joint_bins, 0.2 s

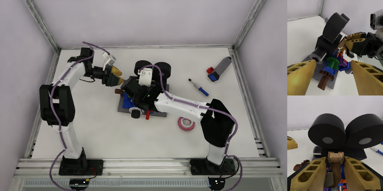R joints 56 105 82 -28 50 44, 356 -1 191, 86 -9 -51, -11 -99 -1, 34. L joints -4 112 88 -51 68 43, 392 123 185, 3 -93 -37, -85 -22 48, 80. Camera -159 -4 966, 49 2 -87, 0 -100 -2

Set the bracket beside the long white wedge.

128 128 128 128 128 128 0 128 128 128 128 128 128 220
